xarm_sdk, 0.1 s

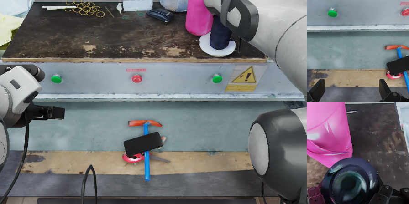R 740 -242 450, 51 0 -86, 0 -100 0, 72. L 350 304 395, 47 -2 -88, -2 -100 2, 88. Camera -2 7 933, 59 0 -80, 0 -100 0
right.set_servo_cartesian([739.8, -242.1, 450.4, 179.8, -30.4, 0.1])
right.set_gripper_position(696)
left.set_servo_cartesian([350.0, 304.2, 395.4, 178.8, -28.4, -0.3])
left.set_gripper_position(850)

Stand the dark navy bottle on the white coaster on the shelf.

right.set_servo_cartesian([742.7, -243.6, 453.5, 179.8, -30.9, 0.2])
right.set_gripper_position(308)
